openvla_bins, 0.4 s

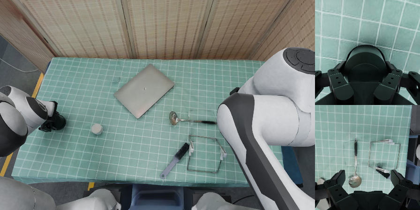R 258 42 593, 2 37 93, -5 93 -37, 85. L -539 86 890, 1 38 92, 4 92 -38, 69. Camera 887, -2 -38 -93

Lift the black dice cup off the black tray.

128 128 128 128 128 128 255 127 109 133 129 128 128 150
